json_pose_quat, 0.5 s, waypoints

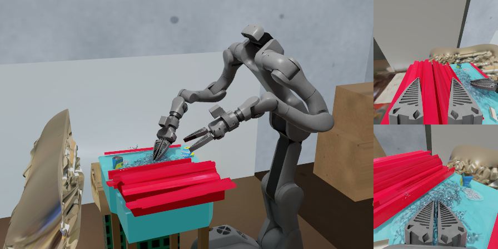R 512 -53 31, 57 53 -62, 67 -74 -1, 9. L 432 204 196, 88 -12 -46, -14 -99 -1, 99. Camera 992 1679 865, -33 -88 -34, -94 35 0
{"right": {"position": [0.512, -0.053, 0.031], "rotation": [0.161, -0.842, -0.322, -0.403], "gripper": 0.009}, "left": {"position": [0.432, 0.204, 0.196], "rotation": [0.034, 0.851, -0.062, 0.521], "gripper": 0.099}}

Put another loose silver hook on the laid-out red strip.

{"right": {"position": [0.504, -0.085, 0.073], "rotation": [0.126, -0.865, -0.251, -0.416], "gripper": 0.000}, "left": {"position": [0.432, 0.204, 0.197], "rotation": [0.033, 0.851, -0.062, 0.520], "gripper": 0.100}}
